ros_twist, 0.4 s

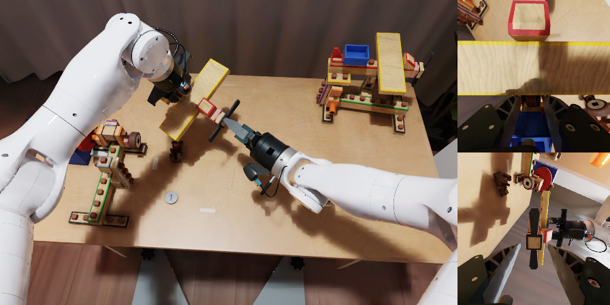R 520 -23 191, 63 77 -10, -25 31 92, 49. L 618 112 187, 30 -18 -94, -76 55 -35, 31. Camera 105 -46 829, 47 3 -88, 7 -100 0

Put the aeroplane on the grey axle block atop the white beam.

right_twist: {linear: {x: -0.019, y: -0.023, z: 0.002}, angular: {x: 0.00, y: 0.00, z: 0.00}}
right_gripper: {position: 0.049}
left_twist: {linear: {x: 0.000, y: 0.000, z: 0.000}, angular: {x: 0.00, y: 0.00, z: 0.00}}
left_gripper: {position: 0.000}
